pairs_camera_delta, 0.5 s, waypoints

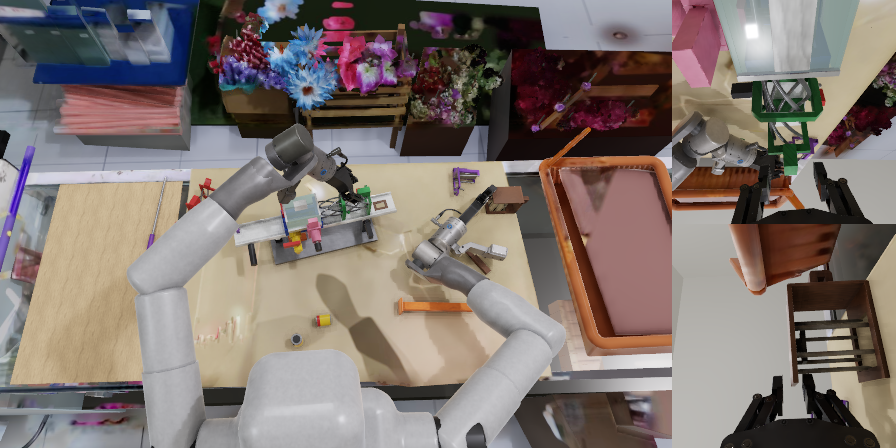R 413 -87 1191, 69 -66 30, 1 42 91, 19. L 46 -82 1047, 51 23 83, -24 -89 39, 42. Camera 1125, -1 -40 -92

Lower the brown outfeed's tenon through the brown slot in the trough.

R: position x=+6 y=+0 z=+0 rotation rx=+0.0 ry=+0.1 rz=+0.1 grip=-1 | L: position x=+0 y=+0 z=+0 grip=+1
